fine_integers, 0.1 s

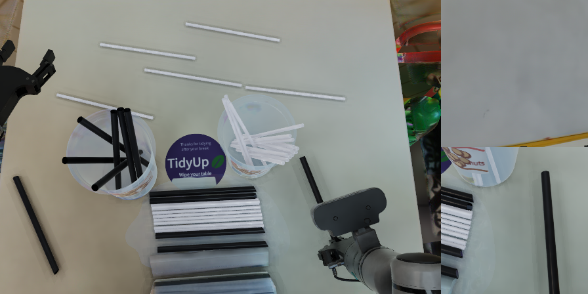R 229 -182 49, 23 1 -97, 31 -95 7, 11. L 517 326 203, 93 -26 -26, -27 -96 1, 64. Camera 167 23 849, 29 0 -96, -1 -100 0
22879,-18164,4948,30489,4988,3602,1055,51702,32637,20293,23479,-3071,17931,6420

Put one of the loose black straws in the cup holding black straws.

24408,-17628,6210,30561,3989,3603,660,51703,32637,20294,23479,-3071,17932,6420
